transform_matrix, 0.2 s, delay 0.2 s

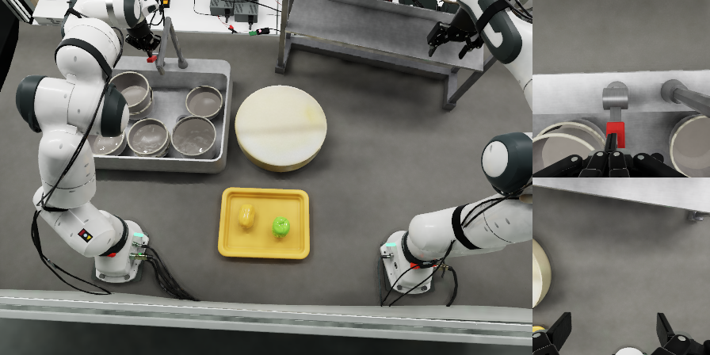R 519 -522 438, -11 1 -99, -6 -100 0, 89. L 671 467 227, 1 0 -100, -1 -100 0, 0. Camera -190 7 1220, 35 0 -94, 4 -100 1
right matrix: 0.992 -0.057 -0.113 0.519 -0.056 -0.998 0.009 -0.522 -0.113 -0.002 -0.994 0.438; gripper: 0.089
left matrix: 1.000 -0.010 0.013 0.671 -0.010 -1.000 -0.001 0.467 0.013 0.001 -1.000 0.227; gripper: 0.000

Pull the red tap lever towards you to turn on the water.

left matrix: 1.000 -0.003 0.002 0.668 -0.003 -1.000 0.004 0.468 0.002 -0.004 -1.000 0.221
